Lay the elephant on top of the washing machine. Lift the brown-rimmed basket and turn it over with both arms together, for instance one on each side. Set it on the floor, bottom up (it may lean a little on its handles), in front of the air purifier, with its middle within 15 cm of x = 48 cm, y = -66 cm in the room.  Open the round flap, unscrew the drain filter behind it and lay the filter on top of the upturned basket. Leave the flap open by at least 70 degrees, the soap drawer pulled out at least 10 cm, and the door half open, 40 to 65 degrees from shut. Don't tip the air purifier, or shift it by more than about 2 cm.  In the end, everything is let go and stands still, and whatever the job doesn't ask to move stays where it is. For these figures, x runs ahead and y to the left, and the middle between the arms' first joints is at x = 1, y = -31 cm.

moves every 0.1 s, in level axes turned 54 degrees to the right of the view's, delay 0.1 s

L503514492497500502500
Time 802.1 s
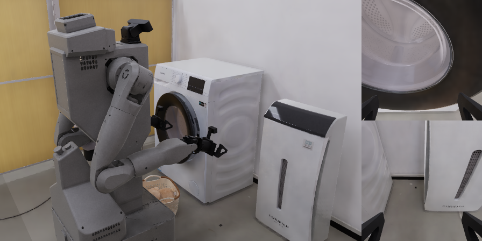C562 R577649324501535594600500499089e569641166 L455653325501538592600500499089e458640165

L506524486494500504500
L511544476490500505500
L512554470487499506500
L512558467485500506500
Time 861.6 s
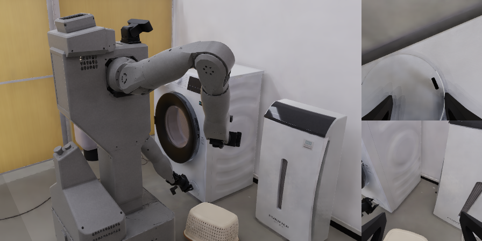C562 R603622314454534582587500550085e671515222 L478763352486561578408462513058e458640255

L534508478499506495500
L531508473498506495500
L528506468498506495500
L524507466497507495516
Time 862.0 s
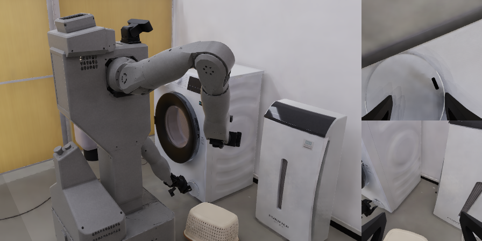C562 R603622314454534582587500550085e671515222 L479763348486559580408463511059e455641252

L519507468497507496516
L503504478497504497522
L486501490498502498514
L480499506499500500508
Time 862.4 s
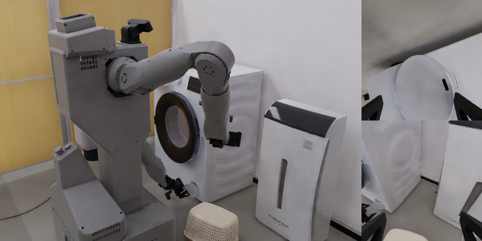C562 R603622314454534582587500550085e671515222 L484765338495561579407468519083e447642249

L478499518
L492498519
L508496516e512497511
L531500499
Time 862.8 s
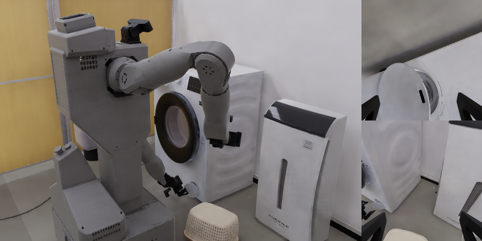C562 R603622314454534582587500550085e671515222 L477765342493562578408466518087e446641250

L546502488
L549502477500500499483
L547503468499501499483
L549501473499503498475
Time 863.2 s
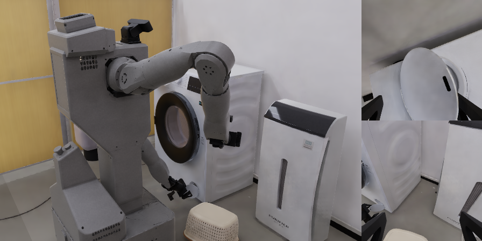C562 R603622314454534582587500550085e671515222 L491764339492561579408466517074e454642250

L543498483499500499486
L538498495499500500488
L534498503
L522498505
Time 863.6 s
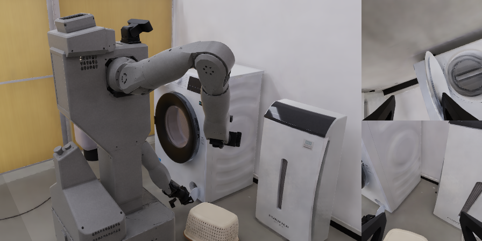C562 R603622314454534582587500550085e671515222 L509765332495562578407468520051e461643247

L513498502
L507490487
L501482474
L479482477500505498479e431498497
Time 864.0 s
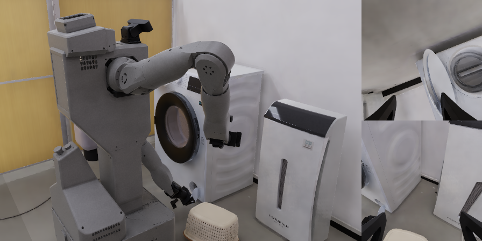C562 R603622314454534582587500550085e671515222 L511763331492562578408466517050e462643248

L453487487498508500479e424492499
L428496507497508503469e430487505
L410503522497509504481e435483509
L416508544498507504483e464485516
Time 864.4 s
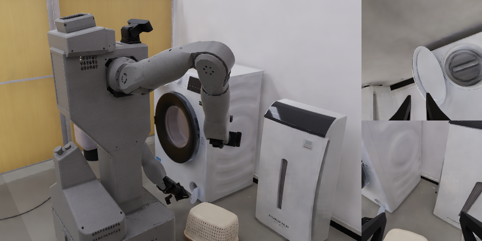C562 R603622314454534582587500550085e671515222 L502759326503564576409470528011e443642248

L432509561500504504500
L462508560501502502500
L490506551
L505506534
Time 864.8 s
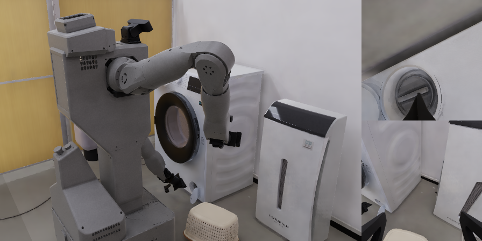C562 R603622314454534582587500550085e671515222 L475764347504565576413465535000e440638254

L506507522
L504505509
L502502503
hold
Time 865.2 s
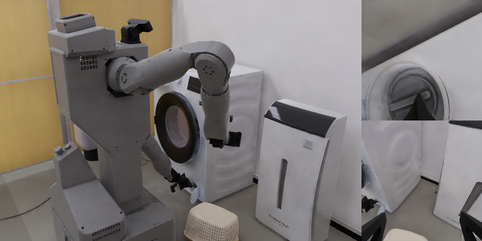C562 R603622314454534582587500550085e671515222 L479766355506565576413467536000e456639257

L495500500
L495500500
L495500500
L497500500
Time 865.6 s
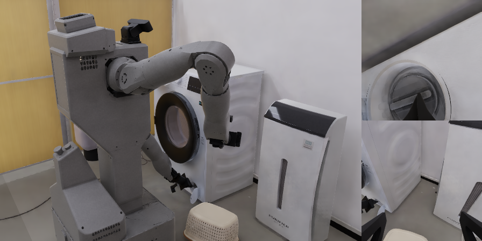C562 R603622314454534582587500550085e671515222 L478765355506565576413467536000e456639257

hold
hold
hold
hold
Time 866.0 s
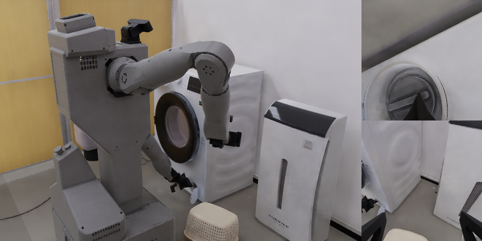C562 R603622314454534582587500550085e671515222 L478765356506565576413466535000e457639257

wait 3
L498499504501500500500
L497498507502500500500
L498497507
L504497505
L505498503
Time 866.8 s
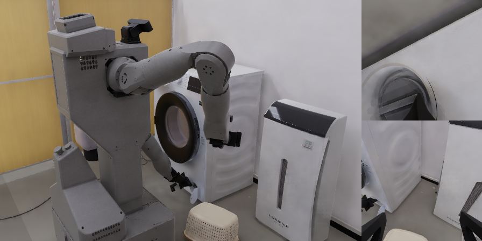C562 R603622314454534582587500550085e671515222 L476765357505564577413465534000e459639258

L502499502
L503499502
L502499502
L502499501
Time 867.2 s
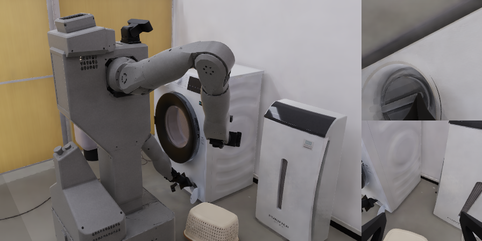C562 R603622314454534582587500550085e671515222 L476765357505564577413466534000e459639258

L502499501
hold
hold
hold
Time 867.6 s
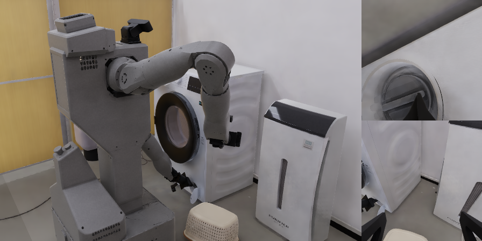C562 R603622314454534582587500550085e671515222 L477765357505564577413466534000e459639258

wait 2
L500503498499500501500
L499506496496500501500
L500506495496500500500e501500500
L503503497
L501502499498500500500
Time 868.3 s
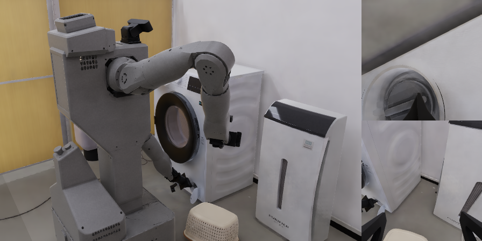C562 R603622314454534582587500550085e671515222 L477767356505567574413467536000e460639258

L500502499
L501502499498500500500
L501502499
L500502498498500500500
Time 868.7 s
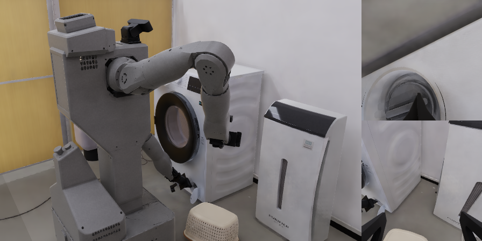C562 R603622314454534582587500550085e671515222 L476767356505568573413467537000e460639258

L501502498e497500501
L501502498498500500500
L498501500498500501500
L501500501
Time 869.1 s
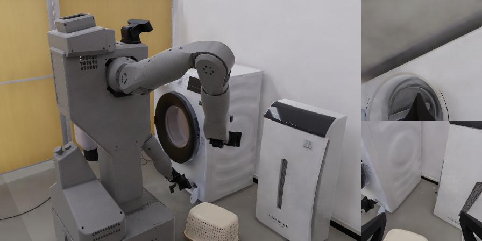C562 R603622314454534582587500550085e671515222 L477769354505571571413468537000e460639258

L500501499498500500500
L501503496
L500503495e501502496
L499497500505500499500
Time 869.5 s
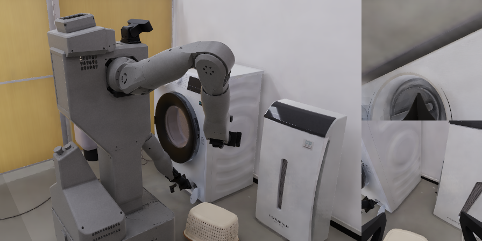C562 R603622314454534582587500550085e671515222 L477768355505572569413469538000e459638259

L498493502510500499500
L496496501507500500500
L498499500
L501497503
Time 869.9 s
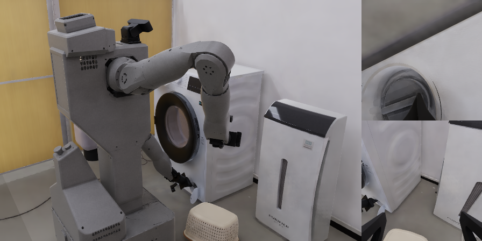C562 R603622314454534582587500550085e671515222 L476766356505565576412467534000e460639258

L503497504
L499497505
L498498503
hold
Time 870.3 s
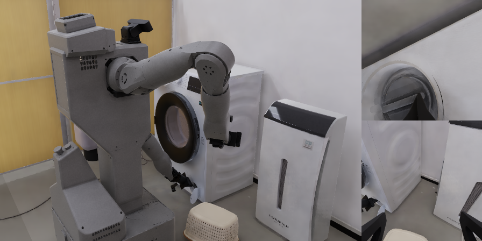C562 R603622314454534582587500550085e671515222 L477765357505565576412467535000e459639258

hold
hold
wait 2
L500502498
L500503496
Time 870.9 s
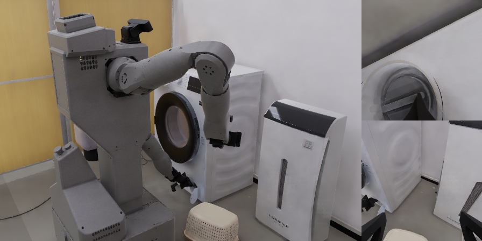C562 R603622314454534582587500550085e671515222 L477765357505565575412467535000e459639258

L500503496499500500500
L502503498
L503502499498501500500
L501502498e500499501
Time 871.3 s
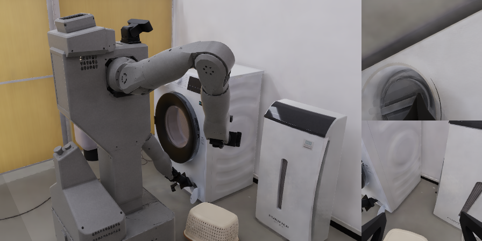C562 R603622314454534582587500550085e671515222 L476766357505566575413467535000e460639258

L503502498498500499500
L499503498498500500500
L499502499
hold
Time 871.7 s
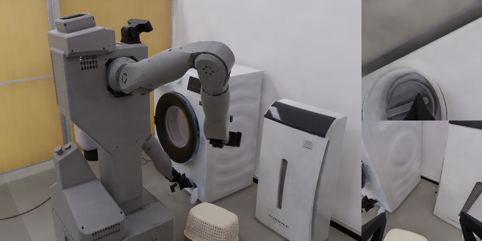C562 R603622314454534582587500550085e671515222 L477767356505568573413467537000e460639258

L502500499
L502500499
L502500500
hold
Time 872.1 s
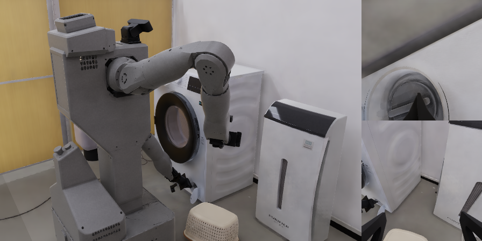C562 R603622314454534582587500550085e671515222 L477767355506568573413467537000e459639258

hold
hold
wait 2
L501498499503500500500
L500496499505500500500
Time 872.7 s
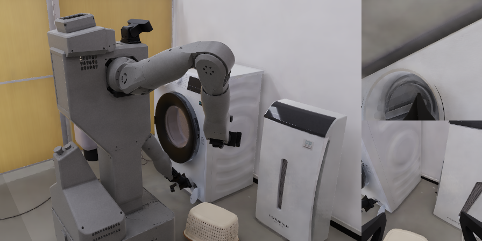C562 R603622314454534582587500550085e671515222 L476767356505568573413467537000e459639258

L502496501504500499500
L498497504e502500501
L498497505501500500500
L498497504
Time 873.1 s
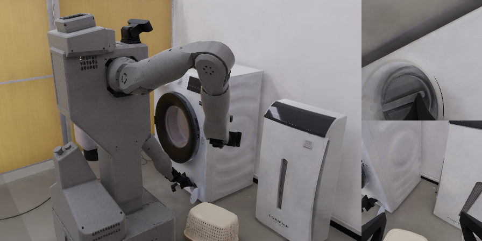C562 R603622314454534582587500550085e671515222 L477765358505565576412466534000e459639258

L500499503
Le504499502
L500501501498500501500
L501500502
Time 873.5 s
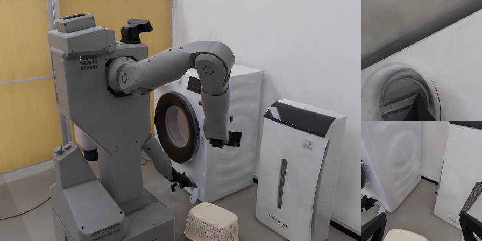C562 R603622314454534582587500550085e671515222 L476766357505565575413467535000e460639258

L501497505
L499498504
hold
hold
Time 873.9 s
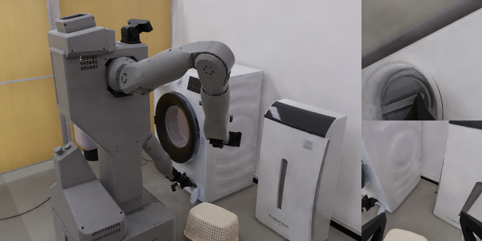C562 R603622314454534582587500550085e671515222 L476765358505566575412467535000e460638259

L502500500
L502500500
hold
hold
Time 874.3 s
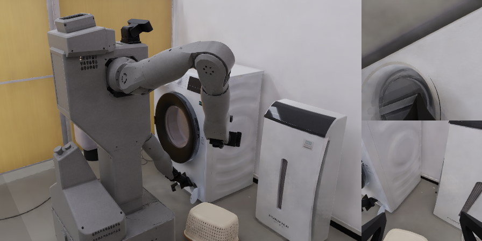C562 R603622314454534582587500550085e671515222 L476765358505566575413466535000e460638259

hold
hold
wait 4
L500501500498500500500
L501501499
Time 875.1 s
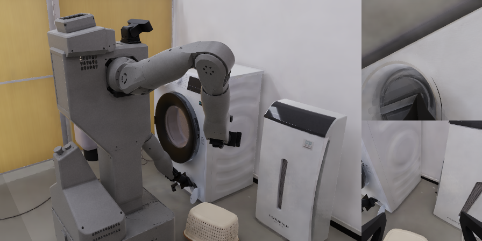C562 R603622314454534582587500550085e671515222 L477765358505566575413467535000e460638259

L501502499497500500500
L499502501497500501500
L499501501
hold
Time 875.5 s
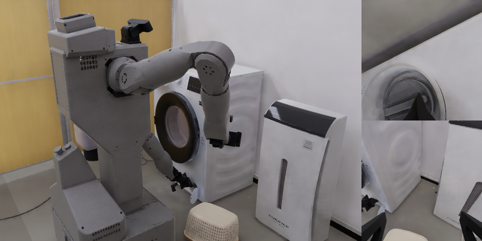C562 R603622314454534582587500550085e671515222 L477766357505568573413468537000e460638259

hold
hold
hold
L500498500502500499500
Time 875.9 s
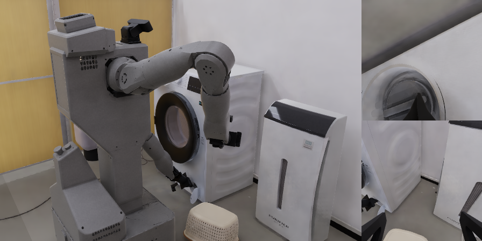C562 R603622314454534582587500550085e671515222 L477766357505569572413467537000e460638259

L499497499505500499500
L499497500504500499500
L499499500502500500500
L499499501
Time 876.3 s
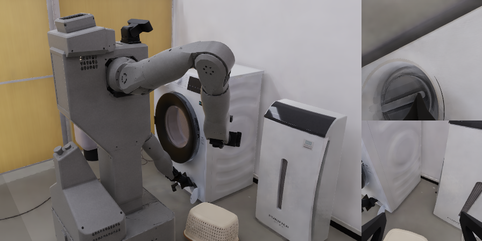C562 R603622314454534582587500550085e671515222 L477765358506566575412467535000e459638259

L499499501
L499500501
L499500501499500501500
L499500501
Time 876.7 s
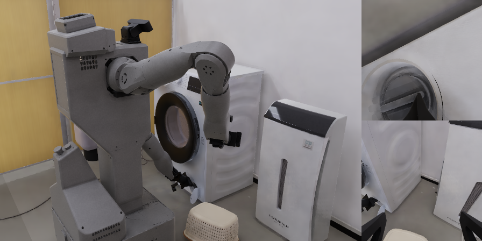C562 R603622314454534582587500550085e671515222 L477765358506566575412467535000e460638259

L500500502499500500500
L500500502498500500500
L498500501
L500501499
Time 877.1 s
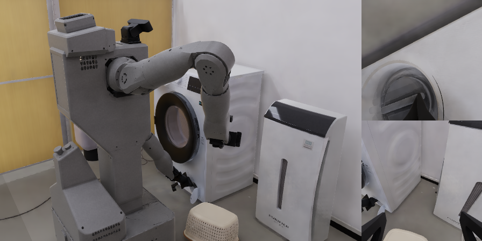C562 R603622314454534582587500550085e671515222 L477765358505567574413467536000e460638259

L499503498499500500500
L499505495498500500500
L499506494497499501500
L500505494497500500500
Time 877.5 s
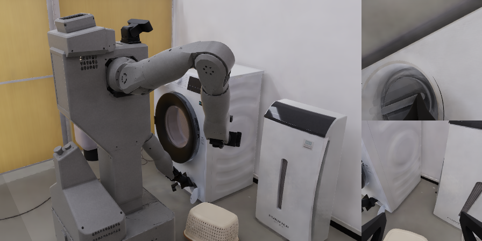C562 R603622314454534582587500550085e671515222 L477766358505567574413467536000e461638259

L499505494497500500500
L499505494
L500504495
L499504495
